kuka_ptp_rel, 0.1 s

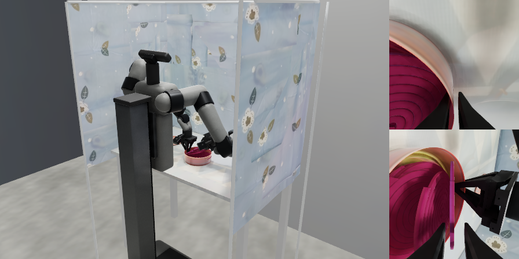R joints 0 45 -23 -116 -65 -60 -23, 328 -9 100, 1 83 -55, 2 55 83, 20. L joints -53 45 -82 -102 -53 -28 -56, 329 95 44, 0 0 -100, 1 100 0, 9. Camera -1073 -1116 852, 72 60 -34, 64 -77 0

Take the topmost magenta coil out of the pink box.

R: PTP_REL {A1 0.08, A2 -0.17, A3 -0.01, A4 0.05, A5 -0.14, A6 -0.01, A7 0.00}
R: GRIP(20.7)
L: GRIP(10.1)
